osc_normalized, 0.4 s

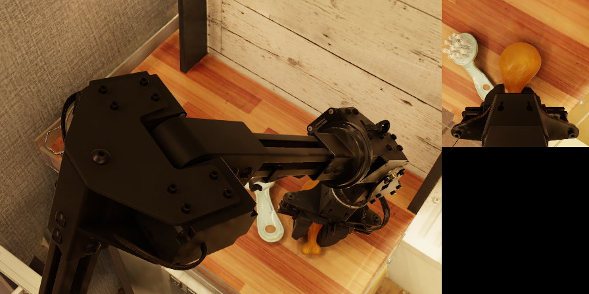R 291 -76 20, -9 18 -98, 46 -87 -20, 20. Camera 16 -163 611, 43 33 -84, 61 -79 0

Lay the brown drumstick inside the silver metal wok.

[-0.023, 0.019, 0.169, 0.005, 0.011, 0.003, 0.99]
